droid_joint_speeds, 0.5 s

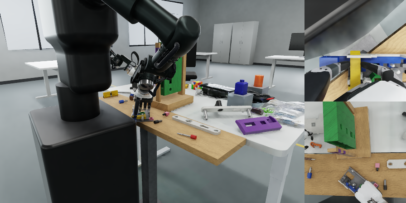R joints 31 -30 -3 102 -126 1 -16, 173 -62 25, -23 15 -96, 53 85 0, 17, tips -3 117 203, -4 155 208, -13 120 143, -34 125 145, -52 130 146. L joints -45 38 -4 -70 102 3 -1, 394 221 29, -13 -23 -97, 86 -50 0, 33, tips 11 108 207, 12 162 212, 20 120 144, 41 126 145, 59 131 145. Camera -231 -769 348, 55 78 -30, 81 -58 -1

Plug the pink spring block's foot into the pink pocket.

[0.01, -0.02, 0.01, 0.04, 0.02, 0.02, 0.00, 0.75, 0.000, -0.002, 0.001, 0.000, 0.002, 0.001, 0.000, 0.000, 0.000, 0.000, 0.000, 0.000, 0.000, 0.000, 0.000, 0.00, 0.00, 0.00, 0.00, 0.00, 0.00, 0.00, 0.64, 0.000, 0.000, 0.000, 0.000, 0.000, 0.000, 0.000, 0.000, 0.000, 0.000, 0.000, 0.000, 0.000, 0.000, 0.000]
